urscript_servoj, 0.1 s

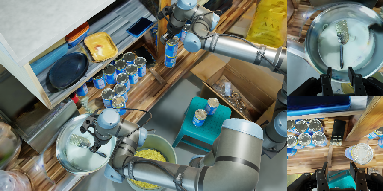R joints -62 -109 -76 -70 85 19, 689 -115 304, 29 3 -96, 13 -99 1, 52. L joints -56 -86 -123 -46 96 9, 462 477 172, 19 23 -95, 44 -89 -12, 40. Camera 26 530 1263, 41 -30 -86, -60 -80 0
servoj([-1.0850, -1.9030, -1.3202, -1.2283, 1.4869, 0.3397]) # right
rq_move(104) # right
servoj([-0.9831, -1.5001, -2.1433, -0.7969, 1.6712, 0.1497]) # left
rq_move(137) # left

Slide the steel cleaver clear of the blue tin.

rq_move(103) # right
servoj([-0.9816, -1.4750, -2.1099, -0.8548, 1.6682, 0.1504]) # left
rq_move(111) # left
